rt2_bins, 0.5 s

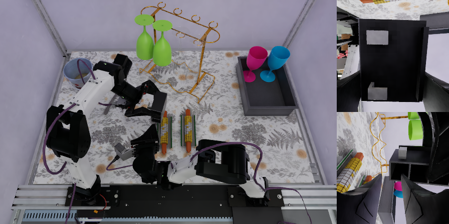R 224 84 130, 98 20 -5, 7 -9 99, 30. L 291 61 196, -13 -71 -69, 97 -24 6, 80. Camera -173 11 945, 50 1 -86, 1 -100 -1

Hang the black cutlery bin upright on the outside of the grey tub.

0 128 128 128 128 128 128 172 116 132 127 134 145 129 87
